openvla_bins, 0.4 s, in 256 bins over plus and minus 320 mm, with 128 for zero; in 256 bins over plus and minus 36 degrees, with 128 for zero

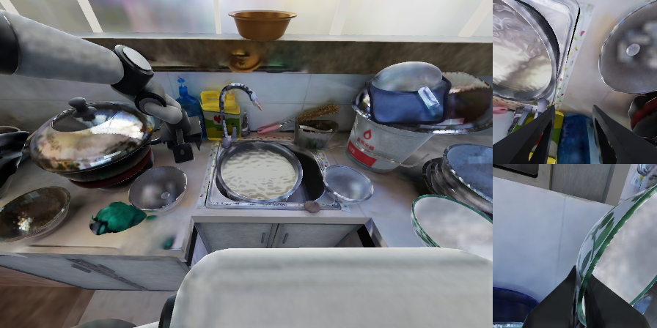R 501 218 361, -8 27 96, -16 -95 25, 7. L -171 -47 530, 2 53 85, -96 25 -14, 45. Base. Camera 533, 1 -70 -72

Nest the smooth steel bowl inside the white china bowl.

128 128 128 128 128 128 0 203 128 146 128 157 124 129 128 128 128
